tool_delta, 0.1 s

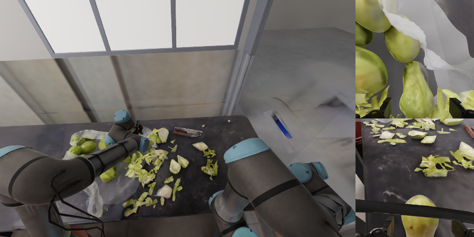R 407 867 359, -62 77 18, 28 0 96, 87. L -278 865 647, 8 97 23, 30 -24 92, 87. Camera 974, -1 71 70, 100 1 0

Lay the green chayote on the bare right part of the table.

R500500500500500500501 L500501498500500500501
